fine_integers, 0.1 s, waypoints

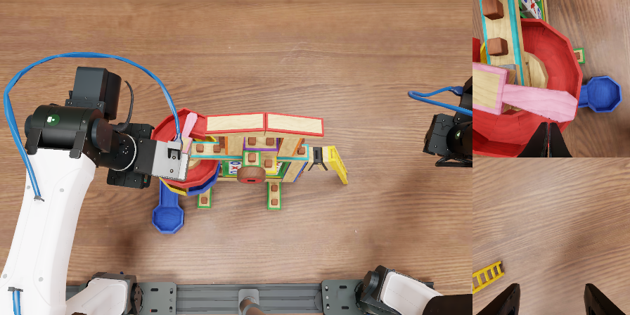R 275 -350 226, 30 -10 -95, -29 -96 1, 44. L 233 166 230, 9 -38 -92, -98 15 -16, 3. Camera 26 42 910, 31 -2 -95, -1 -100 2
27548,-34988,22611,30164,-4509,4901,4428,23349,16648,23000,18626,-22413,5410,272

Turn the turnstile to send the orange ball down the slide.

27536,-34966,22608,30203,-4526,4923,4462,25422,19139,24147,21855,-19930,5197,212
